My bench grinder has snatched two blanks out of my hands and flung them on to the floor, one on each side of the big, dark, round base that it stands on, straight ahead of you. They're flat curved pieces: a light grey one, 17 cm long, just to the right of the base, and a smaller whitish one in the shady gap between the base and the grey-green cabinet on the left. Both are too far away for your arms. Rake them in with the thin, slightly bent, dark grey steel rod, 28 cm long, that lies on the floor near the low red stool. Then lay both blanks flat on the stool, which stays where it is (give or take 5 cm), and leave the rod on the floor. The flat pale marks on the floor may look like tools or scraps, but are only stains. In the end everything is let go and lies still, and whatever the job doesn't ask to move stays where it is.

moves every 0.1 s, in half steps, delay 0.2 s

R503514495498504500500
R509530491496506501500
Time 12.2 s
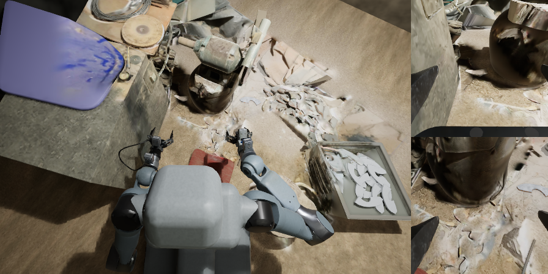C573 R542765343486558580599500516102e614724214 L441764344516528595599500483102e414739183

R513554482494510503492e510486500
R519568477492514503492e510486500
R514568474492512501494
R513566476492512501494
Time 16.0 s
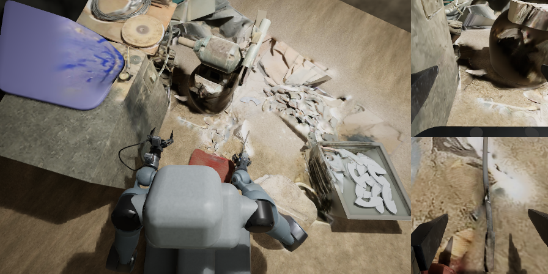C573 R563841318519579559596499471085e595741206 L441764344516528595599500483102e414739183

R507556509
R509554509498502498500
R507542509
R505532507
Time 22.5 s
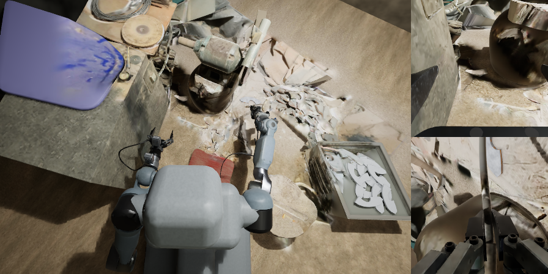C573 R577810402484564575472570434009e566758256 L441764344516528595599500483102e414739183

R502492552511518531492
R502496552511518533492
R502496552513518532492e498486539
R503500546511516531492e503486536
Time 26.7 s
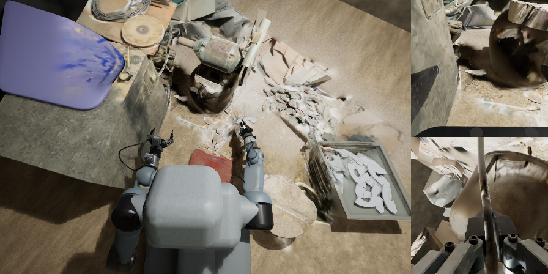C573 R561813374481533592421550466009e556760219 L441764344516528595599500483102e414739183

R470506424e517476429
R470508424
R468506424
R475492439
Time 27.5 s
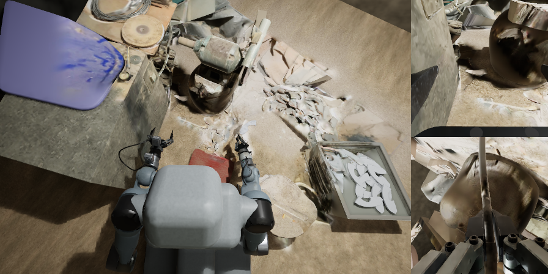C573 R552811350482534592420550466009e557752196 L441764344516528595599500483102e414739183

R501454508
R500480502
R500494500
hold
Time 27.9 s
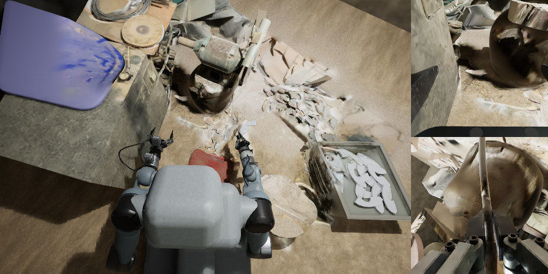C573 R552800351481533592421550466009e559750193 L441764344516528595599500483102e414739183

R499502496
R499502496
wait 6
R486500504502496498492 L502504502499498494491
R475500508503494493492 L504506501497498490491
R451500513505488491492 L509514503493494481485e495506509
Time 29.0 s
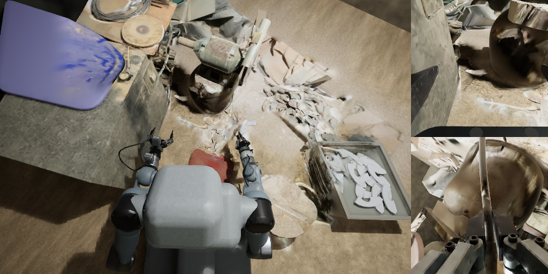C573 R552800351481534592421551465009e559750193 L441764344516528595599499483101e414739183

R436498518508482489492 L513518506490492471489e494508513
R426498519510480486492e532506525 L519522505489494469484
R424500518508480485492e539506528 L515520506489492469489
R443502509504484489492 L511516504493494479493
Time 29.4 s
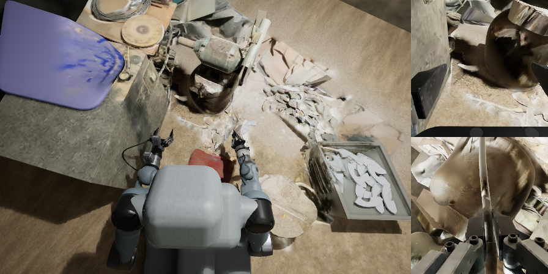C573 R542800353475532592429558460009e561751196 L443767345517530594598483488085e414740184

R444500506507484491492 L509514505493494481489e482504513
R434500504508482487492 L511518504490492473491e476504516
R444500503507486491492e528502522 L513514504493496481493
R443498499507486491492e534500521 L513514504493494481489
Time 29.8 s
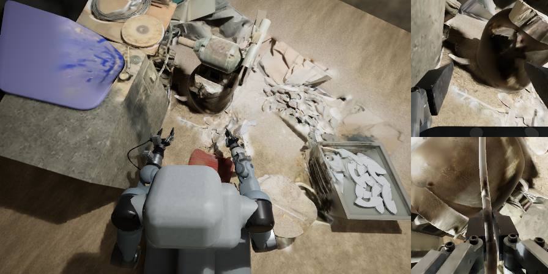C573 R530800355467530589440566455009e566752200 L445770345518533593593464495071e417742186

R434502494508480485492 L513520506490492473490e500508512
R441500495507484491492 L511516504493494479493e480504513
R445498494507486491492 L511516504493496481489
R434500492508482487492 L515518504490494473491
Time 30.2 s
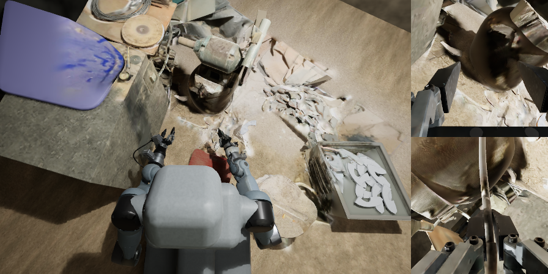C573 R517800354458529586451573452009e571753204 L447774346519535592586448502059e417744188

R443498495507486491492e515502520 L509514505493494479493
R443498501507488493492e512506526 L505514505493494481489e482502513
R434500502506484489492 L509518505492492475490e474502516
R438498501505486491492 L511516504493494481493
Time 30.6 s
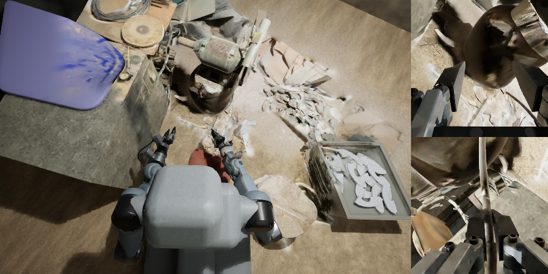C573 R508800353453528584461578452009e572753207 L449776347521537590577436508049e418745189

R438498507505488493492 L513518504491494479500
R430502509507486491492 L513518506490494475500e496506513
R434500506505488491492 L507514505493494479500e480502513
R437500510505488491492 L509516505493494481500
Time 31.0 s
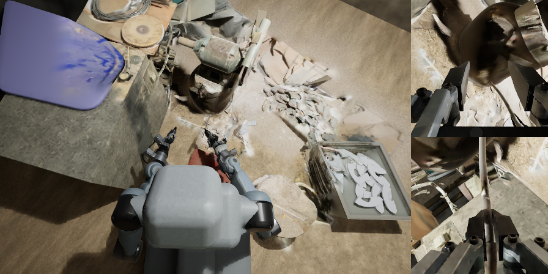C573 R494800354446528579473583452009e571756214 L452780348524539589562423517041e417746191

R430498517506484489492e498512553 L515520504490494475500
R442498515507486491492e504508550 L511516504493494479500e492504511
R445498523507486491492 L505516505493492479500e482502513
R440502531508484489492 L513520504490494473500
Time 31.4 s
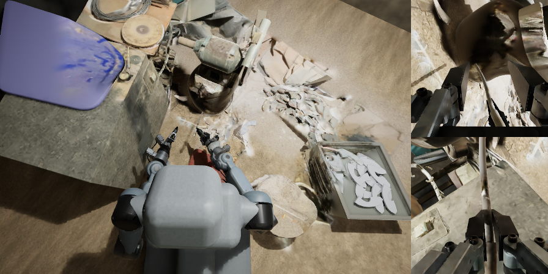C573 R483800356442529576481586453009e570758221 L454783348526539588550417523041e416747193

R450496528507486491492 L512516502493496479500
R456498533507486491492 L507514505493494481500
R457502539506484489492e503500574 L507516505493494479500e486502512
R458496543506486489492e504498578 L507516505493494479500e474500516
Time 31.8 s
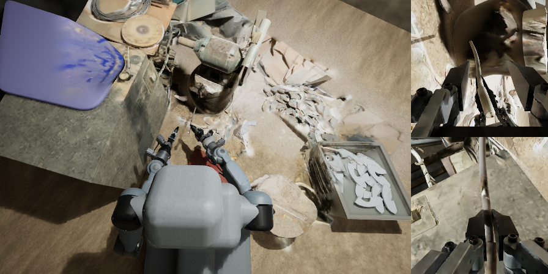C573 R472800361436531571494589456009e568759233 L457786349529540587533411530041e415748195

R477498524505492493492 L505512503495498491500
R483502519503492493492 L507508503497498492500
R481504519503492493492 L507506503497496490500
R479496523503492495492 L506508501496496488500e483498509
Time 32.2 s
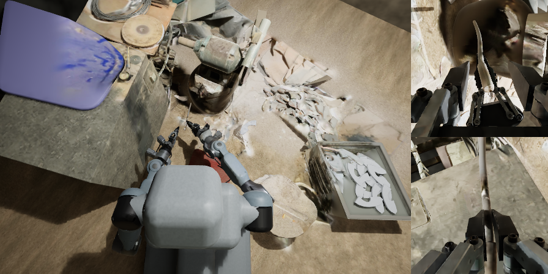C573 R467800367433532567501591458009e568759242 L457788350530540586524409534041e413749197

R480498517503494495492e504494538 L502506502497498490500e472496512
R486500514503494495492e507492535 L504506501497500494500
R488500512504494497492 L504504501499498494500
R490500512502496498492 L504506501499498494500
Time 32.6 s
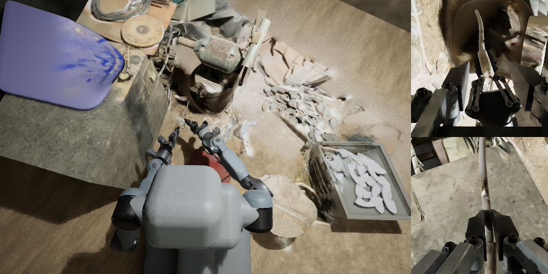C573 R464800371431533565506591460009e568759249 L458789350531540586517408537041e411748198

R488500512502496498492 L504508499497498494500e485498508
R485498510 L504506501497498494500e481498509
R491500507e505494521 L504502501
R494500501e509494517
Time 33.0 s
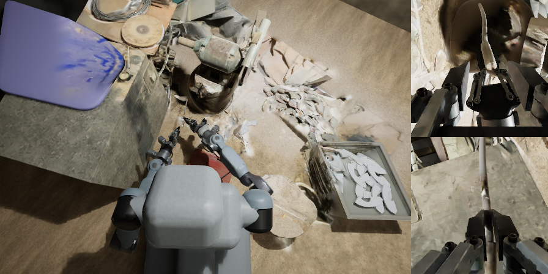C573 R463800373430533563509592461009e568758253 L459790350532540586512408538041e411749199

R498500500
hold
hold
hold
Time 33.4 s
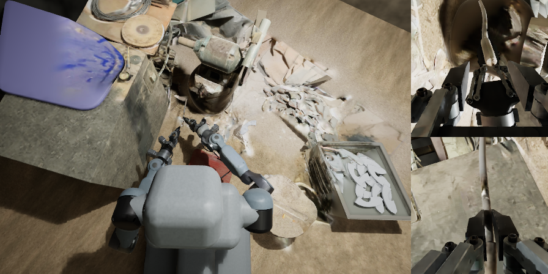C573 R462800373430534563509592461009e569757255 L459790350532540586512408538041e410749200

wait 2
L503502508494498501500
L504504516490498502500
L513500532488496500500
L516506538488494500500
L515502530494496499500e498516543
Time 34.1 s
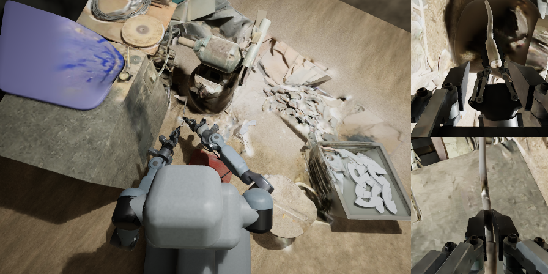C573 R462800374430533563509592462009e569757255 L459792352530545584512411544041e410750202

L510508523e487508536
L507512521496500501500
L509512519
L507508517
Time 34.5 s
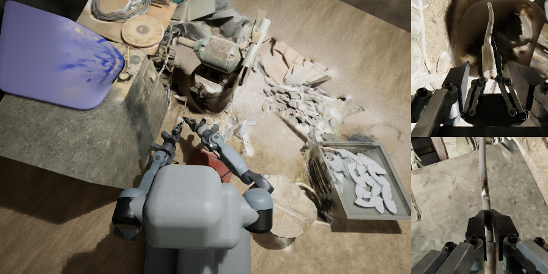C573 R462800374430533563509592462009e569757255 L462793358528549583511413548041e411754210

L506510513e491502520
L503506510e486500516
L503506508
L505506509
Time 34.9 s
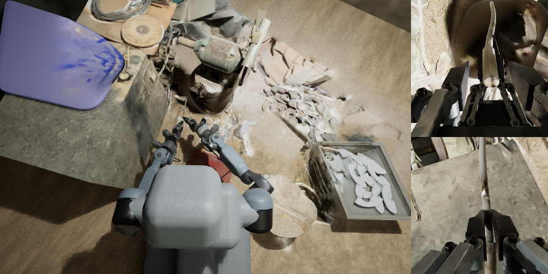C573 R462800374430533563509592462009e569757255 L463795361528550582510413549041e411755214

L506508511
L503504508500500500460
L501502504500500500460e493500507
L502500500500500500471e493498505
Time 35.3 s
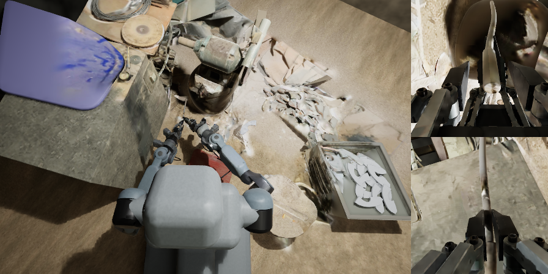C573 R462800374430533563509592462009e569757255 L464796363528550582510413549035e411755216

L502500500500500500488
L500500500500500500488
L500500500500500500488
hold
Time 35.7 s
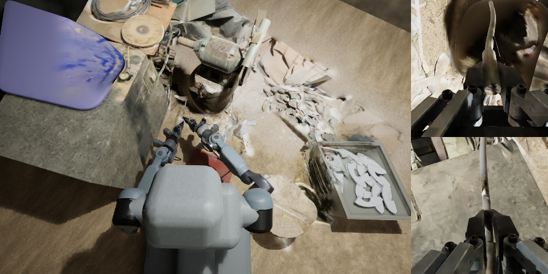C573 R462800374430533563509592462009e569757255 L464796363528550582510413549014e410755217

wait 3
R500500500500498498522
R500500500500498498522
R500500500500500498518
R502506498500500498506
R502506498
R501506496
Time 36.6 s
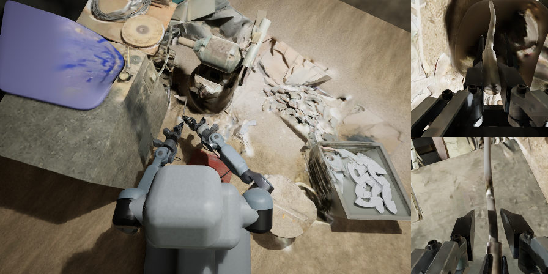C573 R461799374430533563510592462029e569757255 L464796363528550582510413549014e410755217

R502506498
R502506498
R512502488500500500509
R521496479500500500509
R546500473495500495516
R564502470493500491512
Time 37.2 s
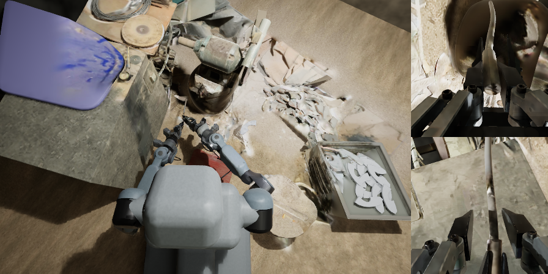C573 R462799373430533563510592463034e571757254 L464796363528550582510413549014e410755217

R552500482497500492508
R549510490494500489511 L499502506498500500490e492500511
R560522495489500483510 L498504512496498501490e493502519
R579526502487500480507 L495504517
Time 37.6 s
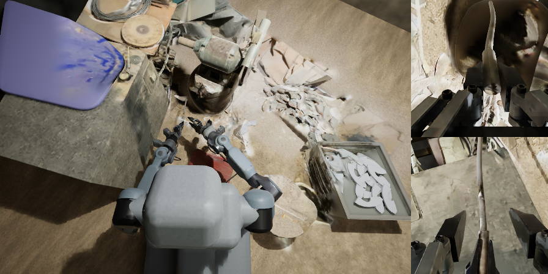C573 R472799368431539561514590459049e579755250 L464796363528550582510414549014e410755217

R576524505487500480511 L495504521498496500490
R574524507489500479510 L494508525496494499490
R572526505489500479507 L496506529494494499490
R551518504492500485500 L495504519496496499490
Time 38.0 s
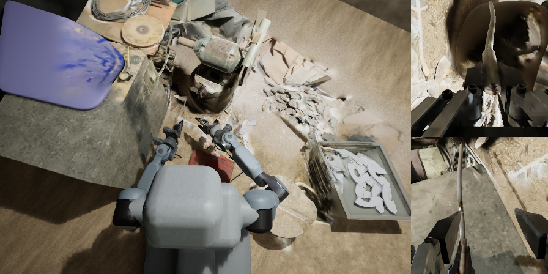C573 R485804368437553557526583452062e585751251 L463797366526552581509415551014e410756221

R549516505492500485510 L494504525496494499490
R561524503489500481510 L491510532494492499490e500506538
R576528505486500478507 L490506542494492499490e499506549
R551520504492500485500 L494506527
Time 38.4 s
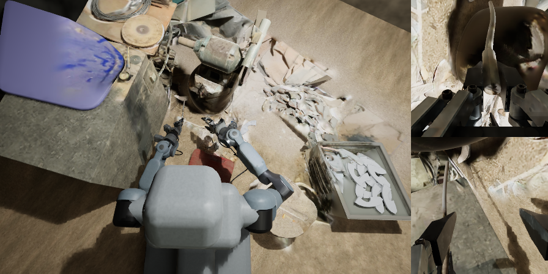C573 R496808369444564553536576446071e590748253 L462799371524555580506417555014e412758226

R552520506492500487510 L494506529496494499490
R563530503487500482509 L495510535491492497490
R580532506486500478507e509490517 L493506546491490497490
R551520502492500485500e503496510 L493502531496494499490e494498541
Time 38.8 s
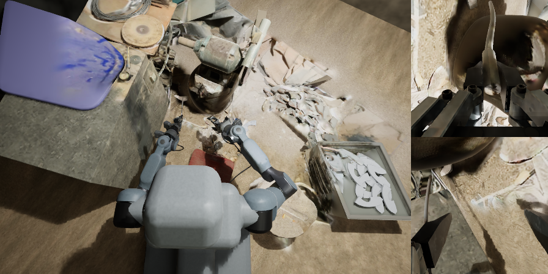C573 R507813369451573548544568441081e593746256 L461800377521558579503419559014e413759233

R553520504492500485500 L493504531494494499490e490496542
R565526502487500482500 L491508536492492499490
R580530506486500478500 L495502545491492497490
R553522504492500485500 L497504531493494497490
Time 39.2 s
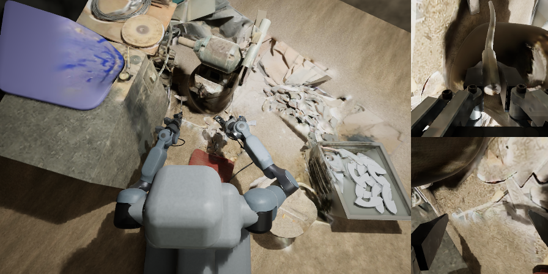C573 R518817370460582542552558437085e594744259 L460801383518562576499422563014e414759242

R553522502490500485500 L493502533496494499490
R566530498487500480500 L492504538491492497490e496490551
R578530504486500478500 L491502546491490495490e495488561
R555522502492500485500 L493498533496494499490
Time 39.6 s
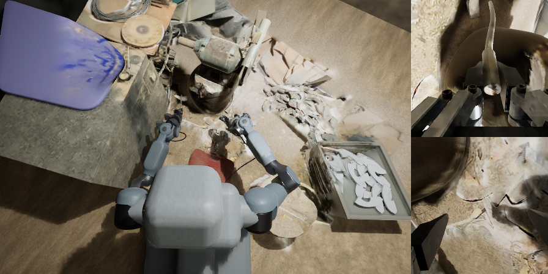C573 R530822371470589535558546433085e595741264 L460802390516566574495426567014e417759250

R555522502492500485500 L496502529494494499490
R566528498487500480500 L499502535490494498490
R577530502485500478500 L499496547489492496490e505482562
R551520502490500485500 L495496535495494497490e495484545
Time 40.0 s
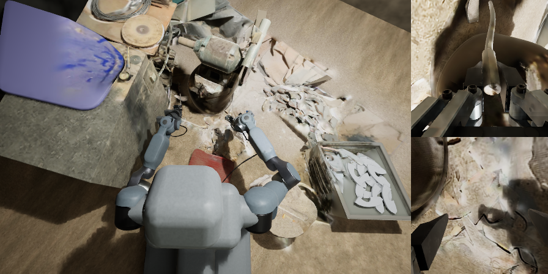C573 R544827371483595527564532430085e595739268 L459802397514570570490431571014e417757260

R553522502492502485500e488500516 L493500531494496499490
R564528498489500481500e485500521 L493504535490494498490
R571530501487500480500 L495496545491492495490
R555520502490502485500 L495496533495494497490
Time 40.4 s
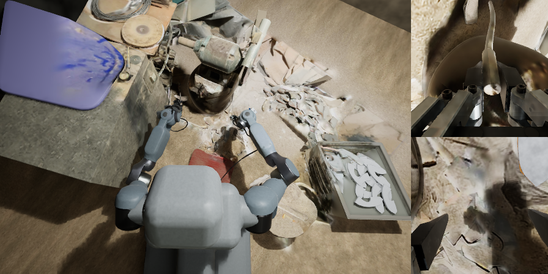C573 R554832372493598521567520429085e593738273 L459802404513574567485435575014e418754269

R542518500490500487500 L492502526494494499490e495482535
R542518498492500487500 L493502521493494497490e491480536
R540516498492500489500 L493498523496496499490
R534514497493500491500 L493502519
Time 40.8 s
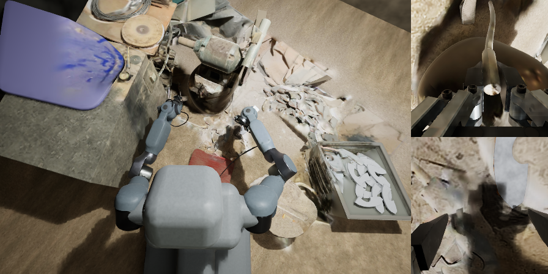C573 R563835373502599515569510428085e591737277 L459802409512576564481438576014e420751276

R530510497495500493500 L496502515496496499490
R524508496497500492500 L500500512
R522508497497502492500 L498498512e493488517
R520508497495502495500 L497502509498498498490e488488516
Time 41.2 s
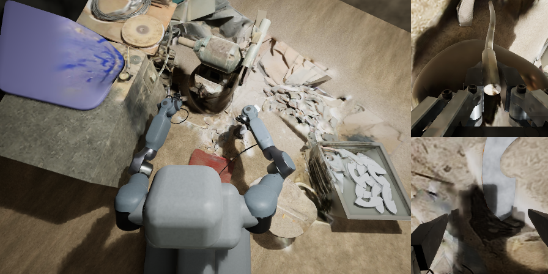C573 R569837373507599512569503428085e589736280 L458801413511577563479440577014e420749281

R520508497495500495500e502488514 L491502509
R522508497495500495500e504486514 L496500511498498500490
R518506497 L497500509
R512504498
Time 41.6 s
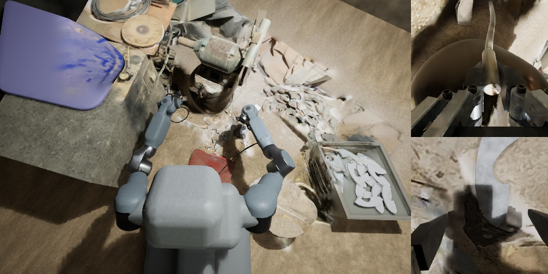C573 R571838373510599509569500428085e589735282 L458802414511578562477441578014e419747283

R506502497
R506502497
R504502497
R503502495
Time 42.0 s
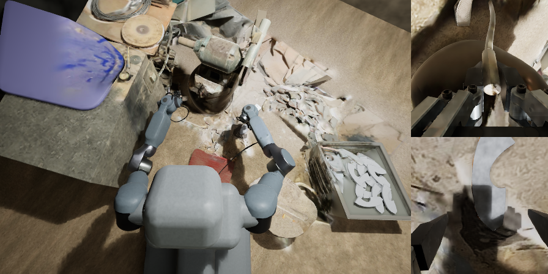C573 R572838373511599509569499428085e589735283 L458801415511578562477442578014e420747284

R503502495
R503502495
R503502495
R505502495
R506502497
R504502497
R504502497
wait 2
R504510497 L500506498
R504520497 L501514496
R502540498 L504524487
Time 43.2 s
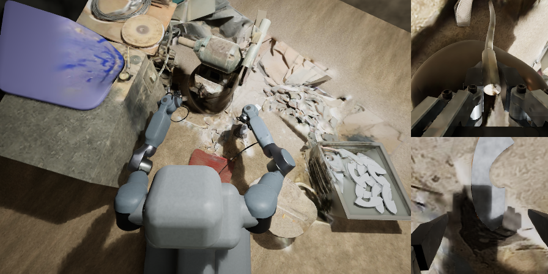C573 R572839373511599509569499428085e589735283 L458802415511578562477442578014e420747284

R501556496 L507532479
R505560493 L511528464
R507556493500498498500 L515520455
R506542497 L518510445
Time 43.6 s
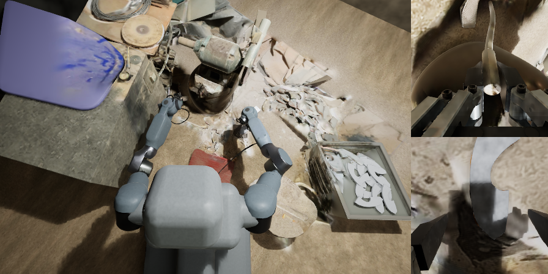C573 R573846373511599509569499428085e586736284 L459806412511578561477442578014e420749281

R504532497 L517506437e481518454
R502520500 L522506430
R502512500 L523504428
R500504502500500500460 L525504425
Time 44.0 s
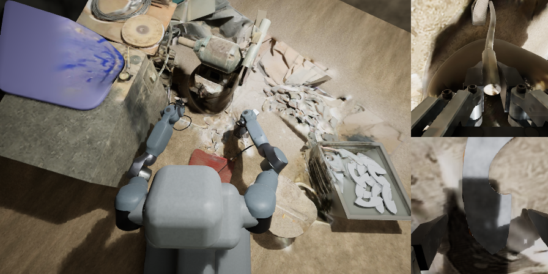C573 R573855372511599509570499428085e582737285 L462808400511578562476442578014e417753272

R500500502500500500460 L523504424
R498500502500500500460 L523504424e508522436
R498500502500500500460e503490510 L523504424e516524433
R498500502500500500460e505490509 L525504425
